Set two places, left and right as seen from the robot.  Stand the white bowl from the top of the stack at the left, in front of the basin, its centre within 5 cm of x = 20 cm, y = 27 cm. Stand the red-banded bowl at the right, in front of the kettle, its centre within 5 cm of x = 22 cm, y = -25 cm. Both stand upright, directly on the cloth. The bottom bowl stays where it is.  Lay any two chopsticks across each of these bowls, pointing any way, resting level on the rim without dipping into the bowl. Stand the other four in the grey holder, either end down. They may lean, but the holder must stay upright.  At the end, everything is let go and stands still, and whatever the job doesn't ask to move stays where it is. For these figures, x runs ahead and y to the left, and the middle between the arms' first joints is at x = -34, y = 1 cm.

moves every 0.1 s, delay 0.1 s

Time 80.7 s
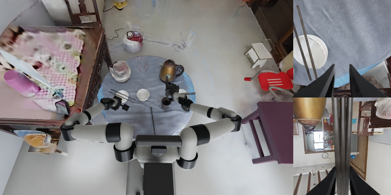C562 R537746415467528590406500466019e605687318 L442781384506598521458522412020e409683304

R498513498
R498517497
R498517497
R498516498
R498516498
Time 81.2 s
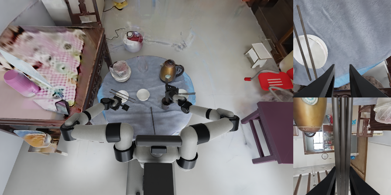C562 R537752414467528590406500465019e605691319 L442781384506598521458522412020e409683304

R498514497
R497513497
R498514499
R499516499
R499517498
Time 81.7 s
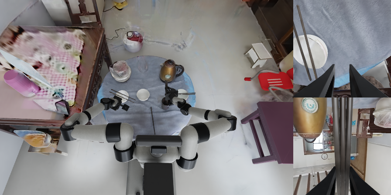C562 R537759413466528590406500465019e604695320 L442781384506598521458522412020e409683304

R498516497
R498513498e493503507
R497514499e492503508
R497512502
R497505503
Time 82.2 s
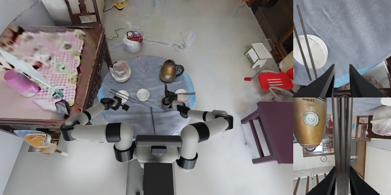C562 R537768411466530589407501464019e602698322 L442781384506598521458522412020e409683304

R498503501500501501526
R499500502500501500526
R499499502500501500522
R498499502500501500505
R499499502
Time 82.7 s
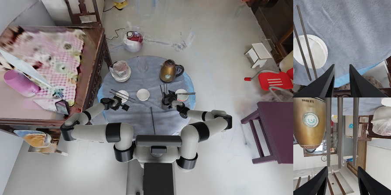C562 R537769412466529589407500464043e602699323 L442781384506598521458522412020e409683304

R499499502
hold
R501496496
R503494490
R505492488
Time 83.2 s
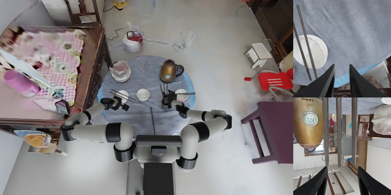C562 R536768412466529590406499465044e602699323 L442781384506598521458522412020e409683304

R510494487
R508492487e502484495
R506492490e500485497
R505492492500501500478
R504492490499501500478
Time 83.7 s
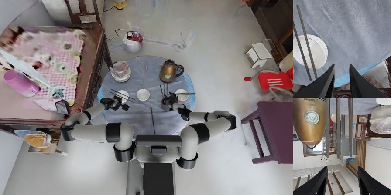C562 R538765405466529589407500464038e603693320 L442781384506598521458522412020e409683304

R506492488499501500489
R508496486498501499500
R507496486498501499500
R506494486498501499500
R506495486498501499500e501485493
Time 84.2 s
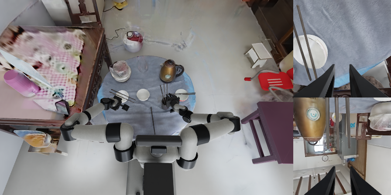C562 R539761400467530589406499465021e605688316 L442781384506598521458522412020e409683304

R502503490494501498500e498487498
R496507494491502498500
R490508495491501497500
R489509494491501497500
R491510495491501498500
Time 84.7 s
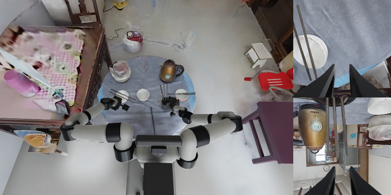C562 R539764395470543585405499468021e605684315 L442781384506598521458522412020e409683304

R490510496491501498500
R490510496490501498500
R489510495490501498500
R493505497494501499500
R493507496494501498500
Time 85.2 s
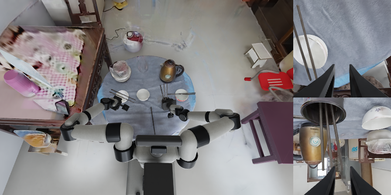C562 R534770393474557578405497470021e603684318 L442781384506598521458522412020e409683304

R492510495492501497500
R489510495491501498500
R489510495491501498500
R493507497494500499500
R493507497494500499500
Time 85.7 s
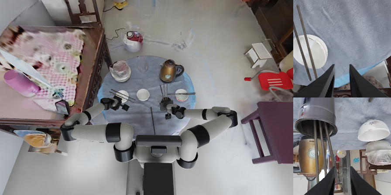C562 R530774391477568570404496473021e600685322 L442781384506598521458522412020e409683304

R494510496491501498500
R491512495490501497500
R490512495490501497500
R494508496494501498500
R494507496494501499500
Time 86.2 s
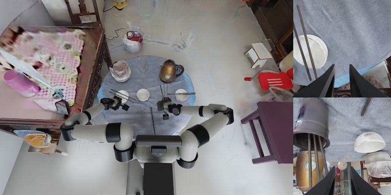C562 R526778389481577560403496475021e597686326 L442781384506598521458522412020e409683304

R494512494491501498500
R491513494490501497500
R490513493490501497500
R494509495494501499500
R494509496494501499500
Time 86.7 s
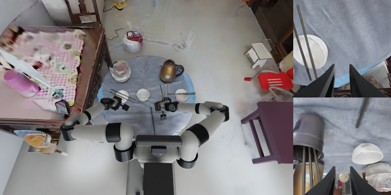C562 R522783388485585550403496477021e594688330 L442781384506598521458522412020e409683304

R494512494491501498500
R491512494490501498500
R490513493490501498500
R494510495493501498500
R494509495493501498500
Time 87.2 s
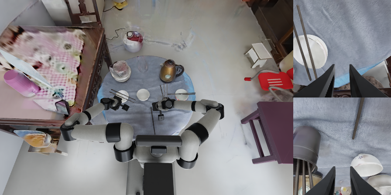C562 R519788386489592538402496480021e590691334 L442781384506598521458522412020e409683304

R494511494491501498500
R491513494490501498500
R490514492490501498500
R493509494493500499500
R495509494493500499500
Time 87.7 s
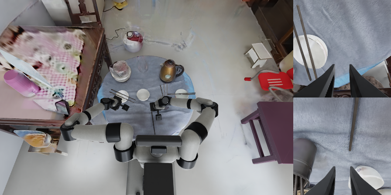C562 R516793385493597525402497483021e584695338 L442781384506598521458522412020e409683304

R495511495492501498500
R493512495492501498500
R492511493492501499500
R494510494492501499500
R496507496495500499500
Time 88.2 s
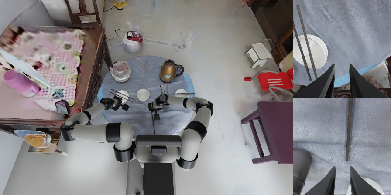C562 R514798383496599513401498485021e580699341 L442781384506598521458522412020e409683304

R497506496496500499500
R498507496496500499500
R498508497497501500500
R498508496
R498507496497500500500
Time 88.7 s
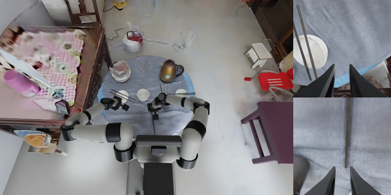C562 R513801383498600508401499486021e577702343 L442781384506598521458522412020e409683304

R498506498
R497505498498500500500
R498505497497500500500
R499506497
R499506497
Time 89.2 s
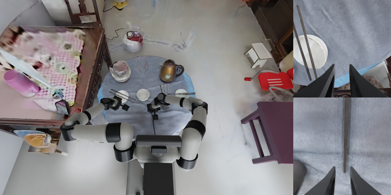C562 R512804383498600505401499486021e575704343 L442781384506598521458522412020e409683304

R498506496498500500500
R499505497497500499500
R499505498
R498505498
R498506497497500500500
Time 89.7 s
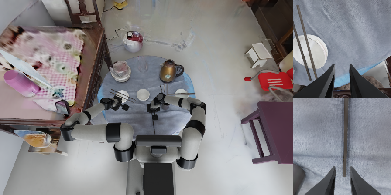C562 R511806382499600503401499487021e573706344 L442781384506598521458522412020e409683304

R499504497
R499501498
R499500497
R499500498
R499501498
R499500498
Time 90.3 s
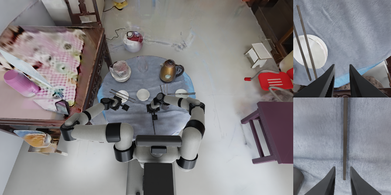C562 R511807382499600501401499487021e572707344 L442781384506598521458522412020e409683304

hold
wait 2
R500506499
R499512497
R498516496
R498510498
